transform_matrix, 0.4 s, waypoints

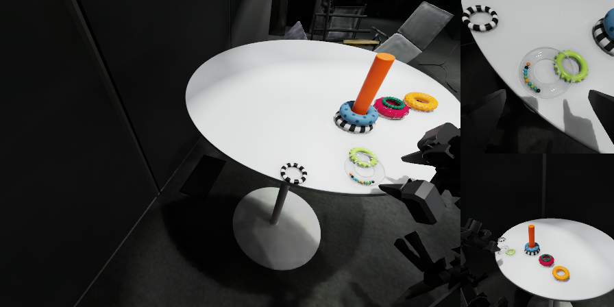R 381 115 63, 69 6 -72, 27 -95 18, 86. Camera 275 527 407, 63 -29 -72, -43 -90 -1
matrix: 0.671 0.266 0.692 0.381 0.316 -0.947 0.057 0.115 0.670 0.180 -0.720 0.063; gripper: 0.086

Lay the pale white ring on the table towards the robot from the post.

matrix: 0.677 0.251 0.692 0.417 0.305 -0.951 0.047 0.112 0.670 0.179 -0.720 0.023
